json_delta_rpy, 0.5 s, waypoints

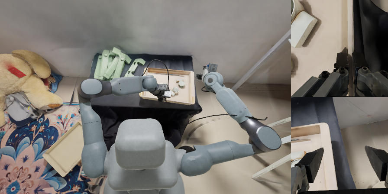R 568 -442 598, 62 -17 -77, -26 -97 0, 64. L 456 -185 464, 4 -46 -89, -97 19 -14, 5. Camera -84 -11 1525, 48 -2 -88, -4 -100 0

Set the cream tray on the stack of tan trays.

{"left": {"position": {"x": 1.8, "y": -3.0, "z": 9.1}, "rotation": {"roll": -0.7, "pitch": -0.7, "yaw": -0.2}, "grip": 0.00}}
